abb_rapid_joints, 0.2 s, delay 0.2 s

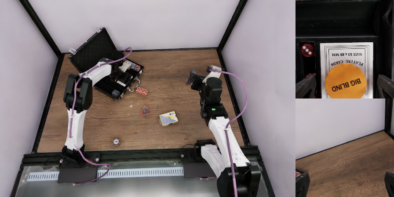R joints 2 48 33 0 5 19, 330 -310 260, 97 -7 -25, -14 -95 -29, 89. L joints -22 133 104 -40 6 12, 488 92 38, 32 -22 -92, -57 -82 0, 73. Camera -162 -44 923, 49 -1 -87, -4 -100 -1
T_ROB_R: MoveAbsJ [1.6,48.5,33.2,0.3,5.0,19.1], vmax, fine, tool0;
T_ROB_R: g_MoveTo 88.8;
T_ROB_L: MoveAbsJ [-21.9,132.5,103.9,-39.6,5.7,11.9], vmax, fine, tool0;
T_ROB_L: g_MoveTo 73.1;

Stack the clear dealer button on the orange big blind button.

T_ROB_L: MoveAbsJ [-21.8,131.1,108.2,-44.2,5.6,11.5], vmax, fine, tool0;
T_ROB_L: g_MoveTo 71.8;
